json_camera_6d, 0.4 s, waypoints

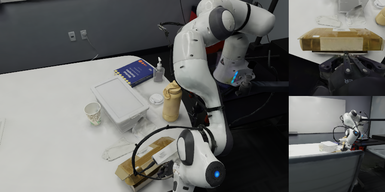R 79 301 889, -35 24 90, 80 -43 42, 1. Camera 935, 0 -71 -70
{"arm": {"position": [0.079, 0.301, 0.889], "rotation": [-0.489, -0.871, 0.042, 0.798, -0.427, 0.424], "gripper": 0.001}}

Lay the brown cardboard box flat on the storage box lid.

{"arm": {"position": [0.056, 0.231, 0.883], "rotation": [-0.514, -0.856, 0.053, 0.781, -0.442, 0.441], "gripper": 0.000}}
